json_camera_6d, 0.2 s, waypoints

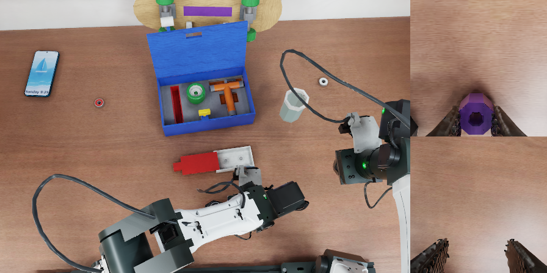R 308 62 733, -2 11 99, 99 -12 4, 45. L 102 176 868, 0 12 99, 100 -3 0, 24. Camera 891, -1 -37 -93
{"right": {"position": [0.308, 0.062, 0.733], "rotation": [-0.127, -0.986, 0.106, 0.992, -0.124, 0.036], "gripper": 0.045}, "left": {"position": [0.102, 0.176, 0.868], "rotation": [-0.027, -0.993, 0.116, 1.000, -0.027, -0.001], "gripper": 0.024}}

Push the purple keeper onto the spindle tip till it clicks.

{"right": {"position": [0.308, 0.062, 0.733], "rotation": [-0.127, -0.986, 0.107, 0.992, -0.124, 0.036], "gripper": 0.045}, "left": {"position": [0.112, 0.169, 0.859], "rotation": [-0.032, -0.994, 0.104, 0.999, -0.035, -0.026], "gripper": 0.000}}
